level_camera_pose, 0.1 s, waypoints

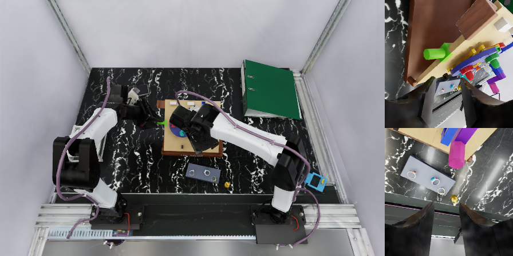R 43 788 385, 5 94 34, 91 -19 38, 36. L -152 825 522, 60 69 40, 67 -71 22, 37. Camera 968, -1 86 51, 100 1 0
R511697346505594534591481538036 L462706381560569540567429522037

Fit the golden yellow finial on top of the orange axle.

R519696341499595530588486545036 L462706381560570539568430521037
